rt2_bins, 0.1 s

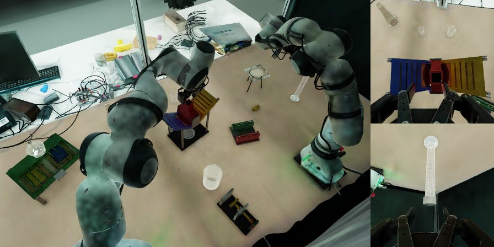R 428 -765 286, -72 -43 -54, 52 -85 -1, 62. L 471 -4 332, 24 4 -97, 17 -99 0, 63. Camera -189 381 1154, 52 -29 -80, -49 -87 0

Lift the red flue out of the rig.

0 128 128 128 128 128 128 77 128 126 127 129 127 129 76
